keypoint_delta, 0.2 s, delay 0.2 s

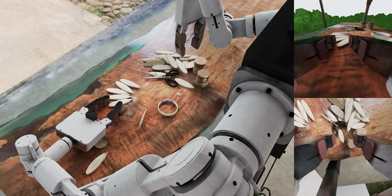R 178 840 1060, -1 100 0, 82 1 58, 73. L -144 1002 894, 49 20 85, 86 4 -51, 56. Camera 1021, 0 74 68, 100 0 0

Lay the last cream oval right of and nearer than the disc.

R500500500496500498504500503 L515501490501500498502501499
